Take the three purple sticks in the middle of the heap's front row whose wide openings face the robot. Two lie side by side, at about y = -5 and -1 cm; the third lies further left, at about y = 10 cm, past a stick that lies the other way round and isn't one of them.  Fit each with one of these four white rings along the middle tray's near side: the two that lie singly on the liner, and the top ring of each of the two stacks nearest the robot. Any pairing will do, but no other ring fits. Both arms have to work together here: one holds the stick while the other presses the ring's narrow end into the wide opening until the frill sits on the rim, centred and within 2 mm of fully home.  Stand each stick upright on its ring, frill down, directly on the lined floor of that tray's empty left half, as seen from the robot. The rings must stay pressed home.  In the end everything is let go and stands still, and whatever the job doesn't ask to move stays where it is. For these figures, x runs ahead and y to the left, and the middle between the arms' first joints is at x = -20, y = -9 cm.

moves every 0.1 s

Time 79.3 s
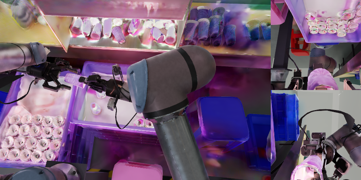C565 R434663339404494527506400499006 L430667340592534479523500597069

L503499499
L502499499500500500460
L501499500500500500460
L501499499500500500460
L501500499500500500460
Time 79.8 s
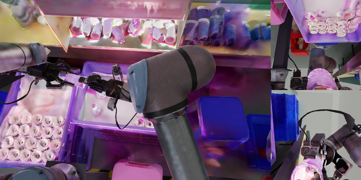C565 R434663338404493527507400499006 L430667340592534479522500597042

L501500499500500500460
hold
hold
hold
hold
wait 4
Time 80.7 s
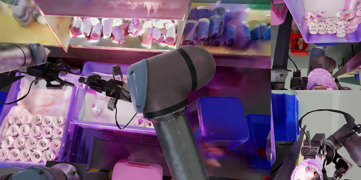C565 R434663338404493527507400499006 L430668340592534479522500597042

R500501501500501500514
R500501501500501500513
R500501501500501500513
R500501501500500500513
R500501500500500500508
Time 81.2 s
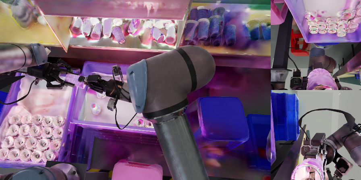C565 R434664339404493527507400499019 L430668340592534479522500597042

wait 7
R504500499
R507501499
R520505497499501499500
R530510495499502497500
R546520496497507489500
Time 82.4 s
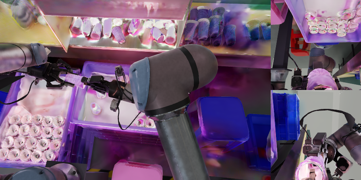C565 R438665338404495528506400499019 L430667339592534479523500597042

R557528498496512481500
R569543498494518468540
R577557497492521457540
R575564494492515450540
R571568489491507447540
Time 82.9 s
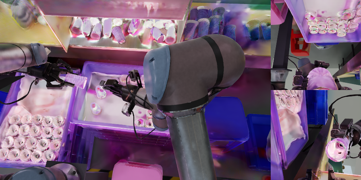C565 R458678339414527543473404507036 L430667340592534479523500597042

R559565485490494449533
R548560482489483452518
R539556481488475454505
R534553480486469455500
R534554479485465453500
